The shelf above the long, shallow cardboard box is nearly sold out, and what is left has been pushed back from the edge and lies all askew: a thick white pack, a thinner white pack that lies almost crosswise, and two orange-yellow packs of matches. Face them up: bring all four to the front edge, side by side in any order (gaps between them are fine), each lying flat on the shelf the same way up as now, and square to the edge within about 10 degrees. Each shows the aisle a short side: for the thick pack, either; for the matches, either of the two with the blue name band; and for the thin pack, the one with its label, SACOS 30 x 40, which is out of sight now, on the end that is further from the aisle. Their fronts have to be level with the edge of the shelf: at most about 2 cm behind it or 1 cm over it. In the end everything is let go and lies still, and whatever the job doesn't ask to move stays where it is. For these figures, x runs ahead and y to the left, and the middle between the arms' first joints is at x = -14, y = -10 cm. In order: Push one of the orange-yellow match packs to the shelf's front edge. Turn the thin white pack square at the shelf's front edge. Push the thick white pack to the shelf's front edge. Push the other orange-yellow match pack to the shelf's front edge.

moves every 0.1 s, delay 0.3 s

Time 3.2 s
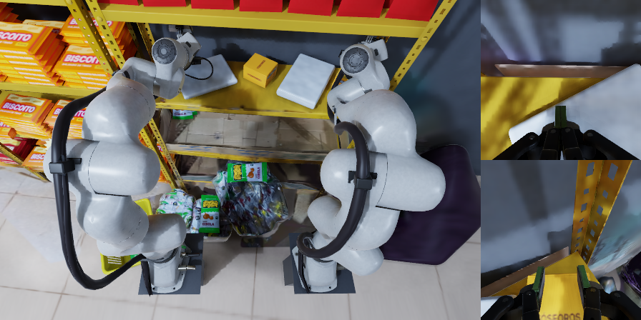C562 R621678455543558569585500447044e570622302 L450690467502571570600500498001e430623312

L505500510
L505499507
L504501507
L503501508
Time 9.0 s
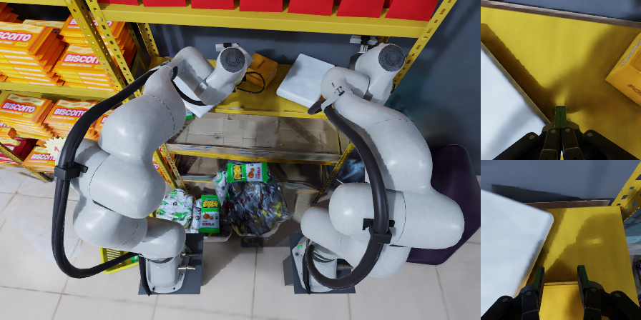C562 R604683437506578562599500490045e571621284 L491696440494583556599499512001e435622304

R499502532509507499500 L490501478
R499506528507506499500 L493502487
R499505526505506499500 L495501492
R500501528505508499500 L497500494
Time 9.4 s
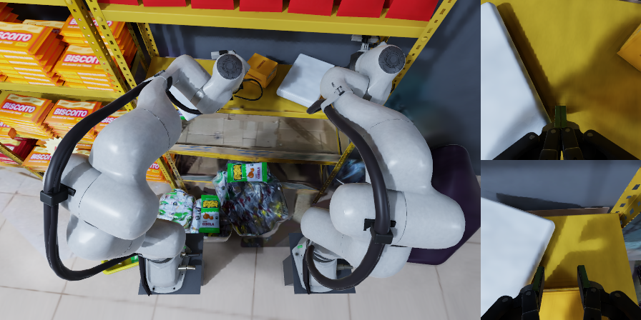C562 R604681440508574567599500488045e572621285 L488696430492584553599500515001e434621295

R496505535505509498500 L496500493499499500500
R496508537504510499500 L498497495501499501500
R497503535503511499500 L501494499503499501500
R494503533501509499500 L503494500504499501500
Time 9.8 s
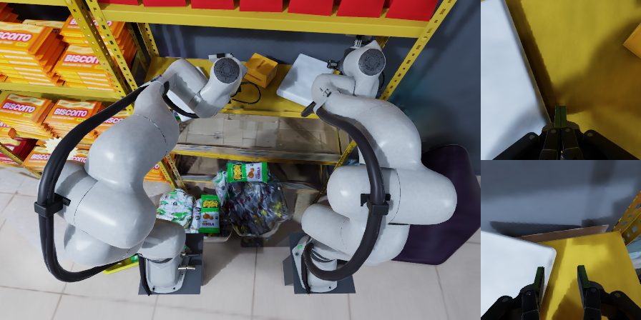C562 R603683452516568571597500478045e573621295 L486697427492584553599499516001e433621291

R498502519500505500500 L501486494503497501500
R501499506 L497477488501494501500
R500499498 L489479477499492501528
L483490471498491500528
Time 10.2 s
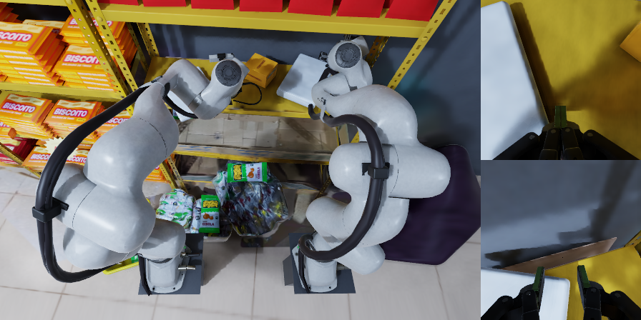C562 R602686465526566571594500466045e576622308 L487694426491583556599499517001e433621289

L479505471497491499540
L480509474498492499540
L483508479498493499534
L491504488499496499525
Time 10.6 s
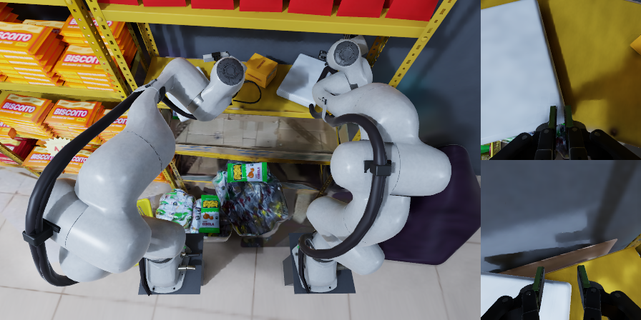C562 R602685465526566571594500465045e577622309 L481688418485583553596500528018e431622281

L492503490499497500540
L491505490499497500533
L490506488499497500526
L492504490499498499516
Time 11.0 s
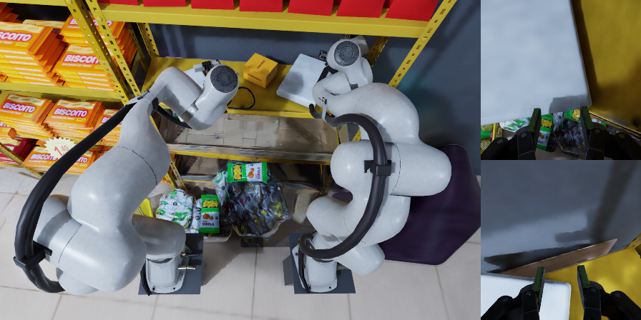C562 R602685465526566571594500465045e577622309 L476691411482585550594500535056e430623274

L494503493499498500506
L495503494
L495502494499498500500
L495503493
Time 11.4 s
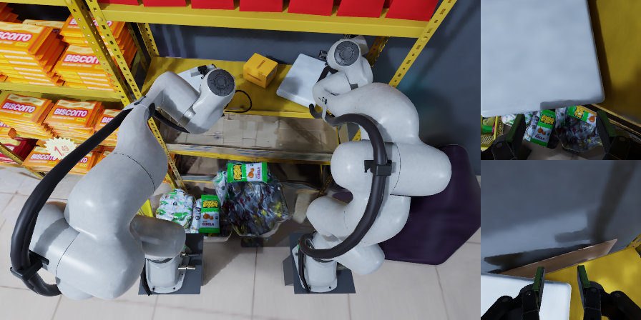C562 R602685465526566571594500465045e577622309 L472693407480586548592500539086e429624271

L495503493499498500500
L497502495
L498500497
hold
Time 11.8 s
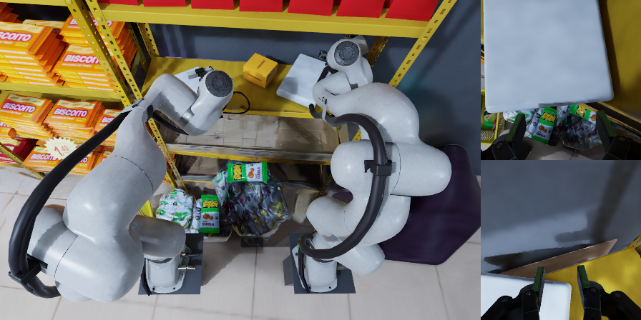C562 R602685465526566571594500465045e577622309 L471694405479586546591500541086e429624270

hold
hold
hold
hold
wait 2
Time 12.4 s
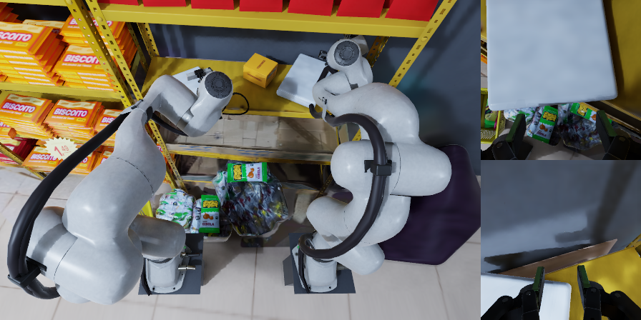C562 R602685465526566571594500465045e577622309 L470695405479586546591500541086e429625269

hold
R496502506499503500500 L496503495500498499500
R492505513497506501500 L492506491499497499500
R488508518496508501500 L490509488498497499500
R488509519495508502500 L490509490498497499500
R487512514495508502500 L494509496498498498500
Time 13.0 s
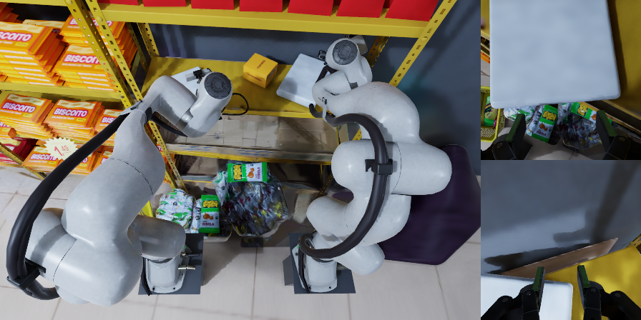C562 R601686467528567569593500462045e579623310 L469695403478587545590500543086e428625268

R487512511495507502500 L497509501497500498500
R494510507496504501500 L497505507
R499508505497501501500 L494502510499502500500
R501503498 L486498510501508500500
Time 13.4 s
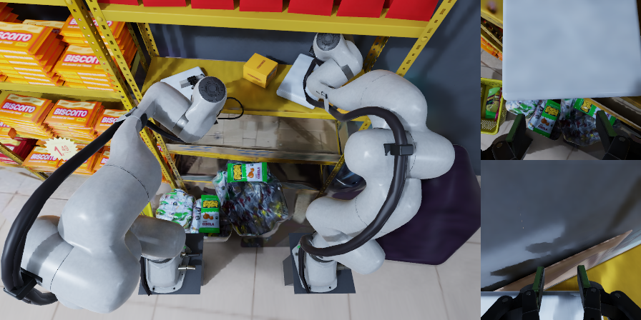C562 R596691473533573560588500452045e587625319 L465699400478588542589500546086e427626266

R496501493 L479499508501514500500
R488498494500497500500 L474500508501517500500
R483498498500494500500 L475500508501518500500
R481499502500491501500 L476499512501518500500
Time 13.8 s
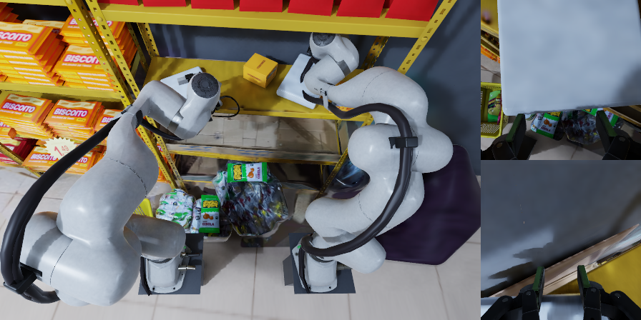C562 R595694474533575557587499450045e590627323 L461700404482589542592501539086e426625267

R480499501501491501500 L475500513501518499500
R477500499501491501500 L476500515501519499500
R476501497500490500500 L478499516501519499500
R476501496500490500500 L483499517501514500500
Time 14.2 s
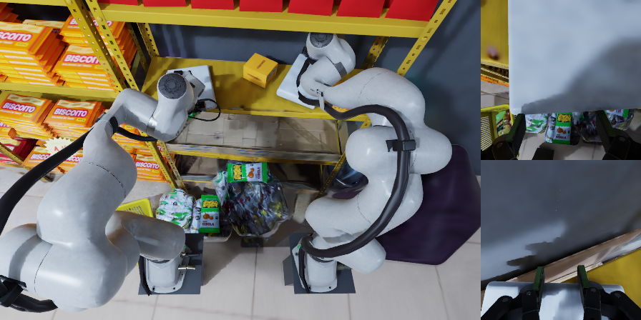C562 R588693474528575560591499459045e588626321 L451699408493588546599501514086e420626266

R477502496500491500500 L489499519501510500500
R477503495500491500500 L497498517501505500500
R477503494500490500500 L500499514
R478502493500490501500 L500494505503500500500
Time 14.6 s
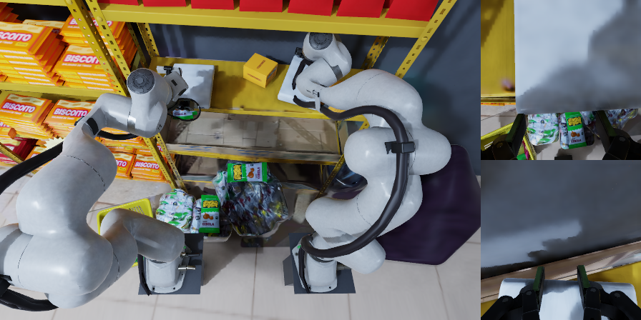C562 R579692475519574564596499472044e587626320 L442699414504588548600500491086e413626269

R478502492500490501500 L500491499506500500500
R480503492500491500500 L498481487508499500500
R483503492500493500500 L498476478509499500500
R490503494500496500500 L498480483507499500500
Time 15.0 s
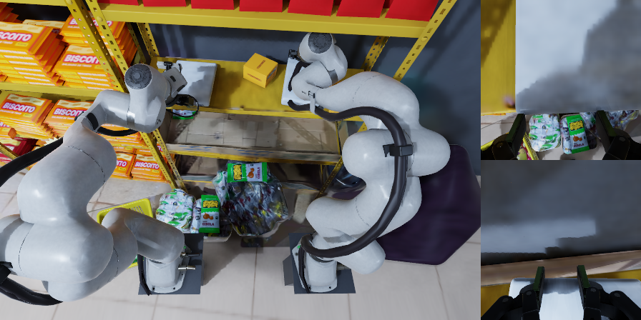C562 R570692474510574567599500486044e585625319 L442698418506586550599500488086e413626271

R493503495499497500500 L498483483506498500505
R494503496 L498480484507498500505
R494503496500498500500 L498476481508498500505
R496499499502499500500 L496479478507498500500
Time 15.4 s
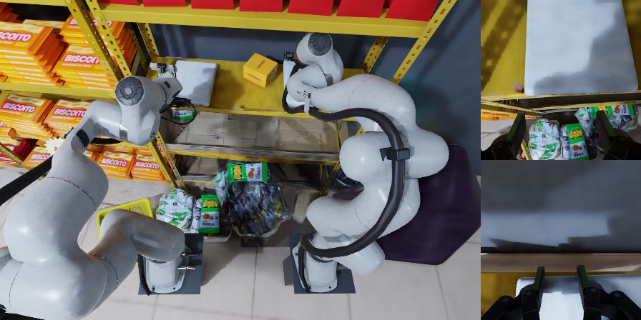C562 R565691472504574568600500494044e583625317 L442690411507580559599499489086e411632257

R499495502505499500500 L498478480507498501500
R488490508506499500500 L500484488505499501500
R475488511506499500500 L498496494
R472490510504499500500 L499503503
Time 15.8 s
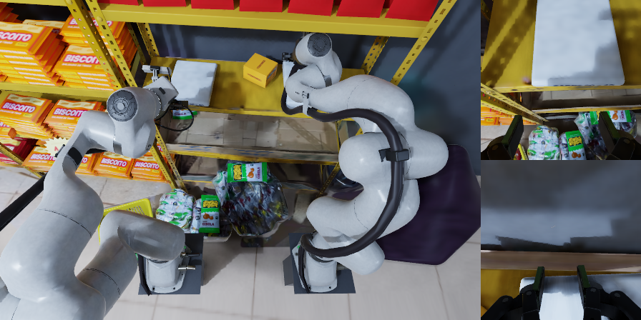C562 R563691472503572569600500497044e583625317 L441680404507574567600499491091e410639246

R476491508503499500500 L500500503
R472492507504498500500 L499498501
R464493506504497500500
R480496504
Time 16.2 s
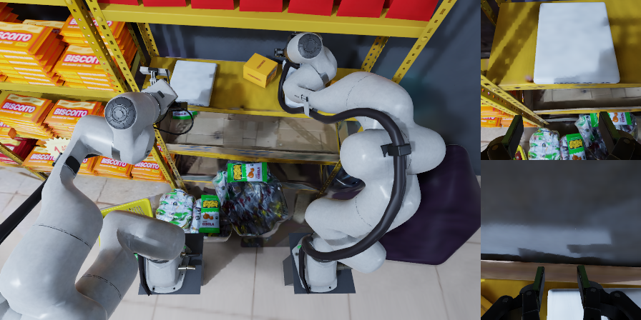C562 R554687476501567574600499499044e584626320 L441678401506572569600499492091e410642242

R481495504502499501500
R473494504503498501500
R463494503503497500500
R478496503
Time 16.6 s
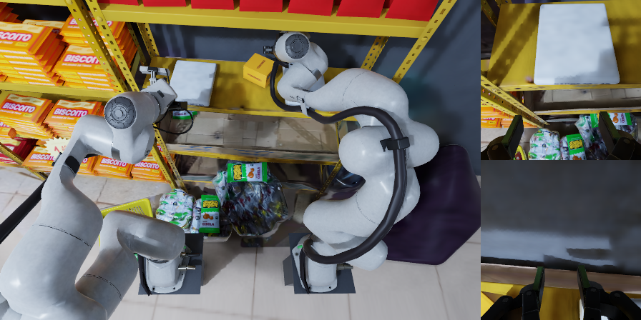C562 R543684478499564576600499502044e584627324 L441678401506572570600500492091e410642242

R485496502502499500500
R484497500
R482498499
R486497500501499500500
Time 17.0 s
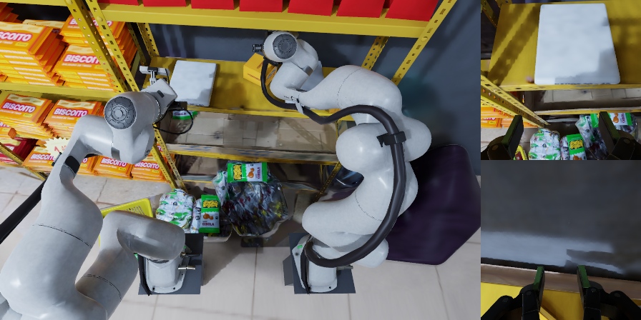C562 R532682480497562578600499505044e583628327 L441678401506572570600500492091e410642242

R490498501
R492499501
R492498500
R493498500501499501500
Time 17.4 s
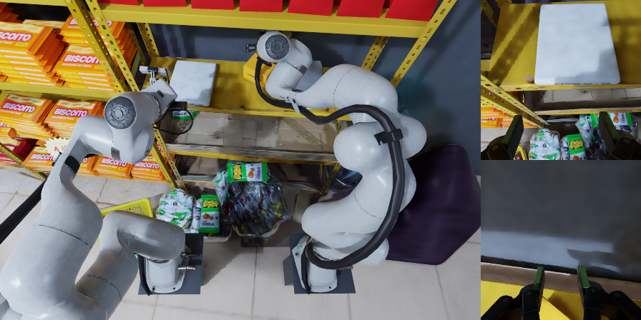C562 R526682480495561579600499507044e582629329 L441678401506572570600500492091e410642242

R493498500
R493499500
R495499500
R498498500
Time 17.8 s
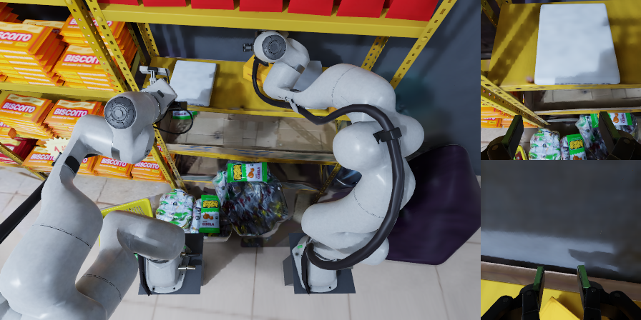C562 R523681480494561579600499508044e582630330 L441678401506572570600500492091e410642242

Le495500501
Le495500501
hold
hold
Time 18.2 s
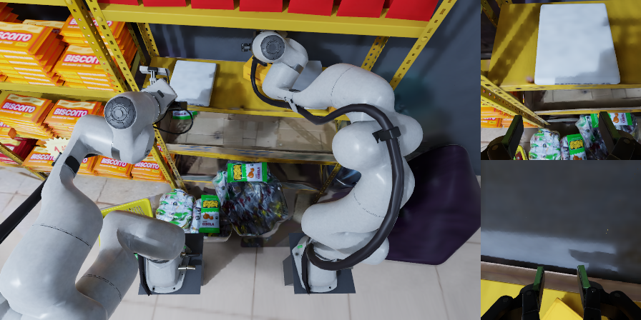C562 R521681480494561579600500508044e582630330 L440678401505572570600500492091e410642242

hold
hold
hold
hold
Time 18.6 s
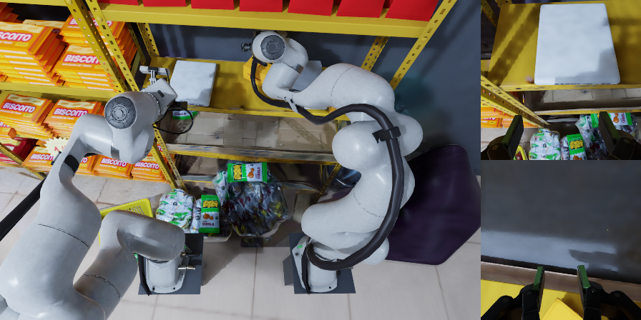C562 R521681480494560579600500508044e582630330 L441678401506572570600500492091e409642242

R489501498500498500500
R478502495500497500500
R470504491499495499500
R471504489498496499500
R476506487497496499500
R479509486496496499500
R489510492496498499500
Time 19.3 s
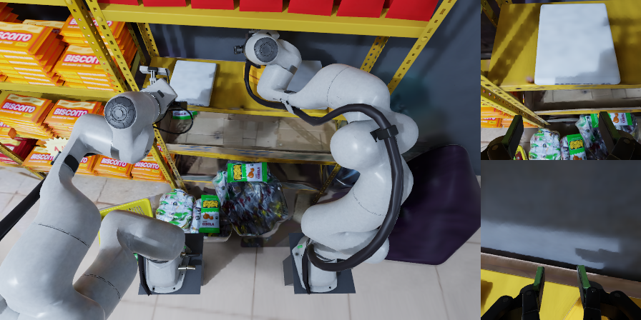C562 R512682478490561579599500513044e580630331 L441678401506572570600500492091e409642242

R495510499496499499500
R502506500
R506502497
R513499496500501500500
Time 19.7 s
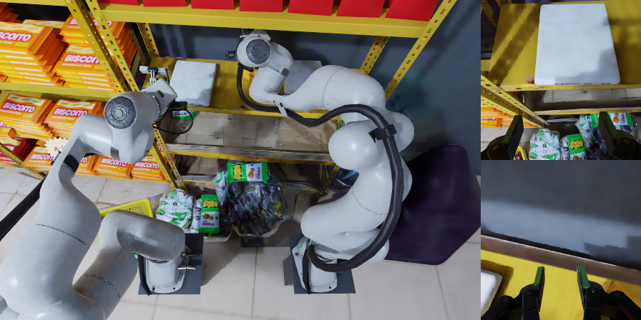C562 R504685474487564575598499517044e579631331 L441678401506572570600500492091e409642242

R517499497499502500500
R519500499499502500500
R521501498499502500500
R522502495500503500500
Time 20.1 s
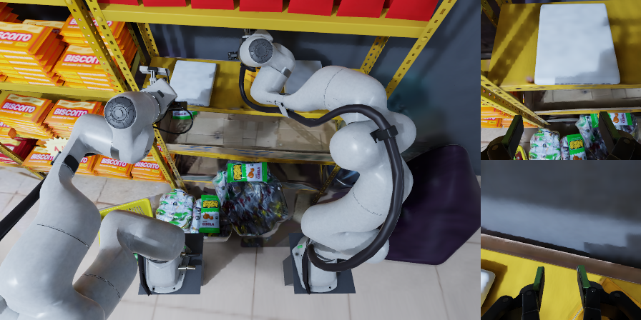C562 R508686473488565575599500517044e580630330 L441678401506572570600500492091e409642242

R523503494499503499500
R521502491499503499500
R521502490499503500500
R519500488
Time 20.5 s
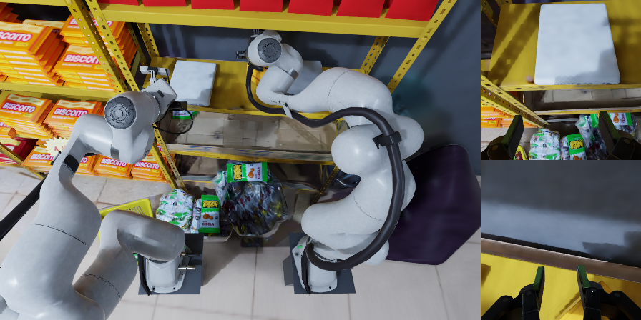C562 R516685473490565575599500513044e580628326 L441678401506572570600500492091e409642242

R519502487500502500500
R517501485499503500500
R516501483499503499500
R515500483498503499500
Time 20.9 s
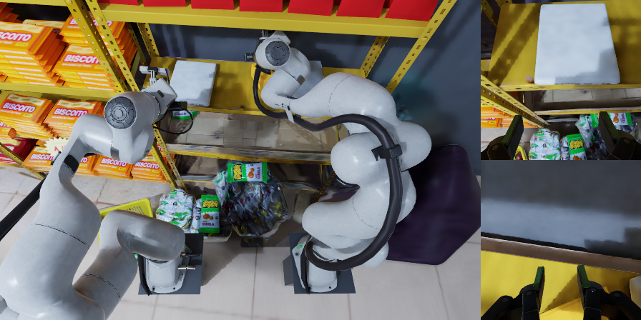C562 R524685469493566575600500509044e578625319 L441678401506572570600500492091e409642242

R515501483497503500500
R510500482496503500500
R505500480495504500500
R500501477494505499500
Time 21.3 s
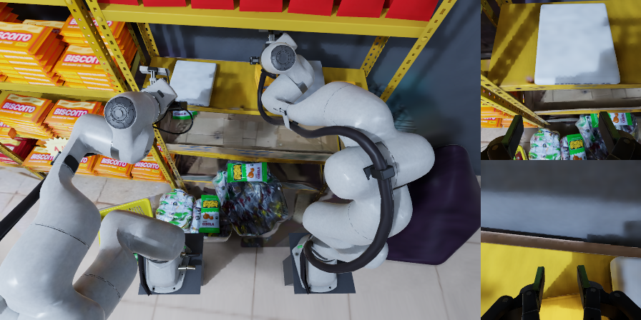C562 R530685463497567574600499505044e572623309 L441678401506572570600500492091e409642242

R499500477494504500500
R499500477494504500500
R499500477494504500500
R499502478494504500500
